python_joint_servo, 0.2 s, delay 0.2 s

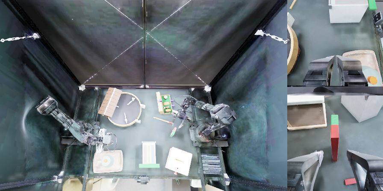R joints -56 -1 50 47 80 -145, 47 -246 105, -73 35 -59, 43 90 0, 42. L joints -36 -38 51 26 49 -48, -94 222 193, -2 -58 -81, -100 2 1, 0. Camera -221 -1 1245, 42 1 -91, 1 -100 0
right.servo_j([-0.973, -0.018, 0.870, 0.813, 1.388, -2.535])
right.gripper.move(0.042)
left.servo_j([-0.631, -0.664, 0.890, 0.453, 0.863, -0.845])
left.gripper.move(0.000)

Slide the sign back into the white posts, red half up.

right.servo_j([-0.855, 0.071, 0.940, 0.922, 1.240, -2.613])
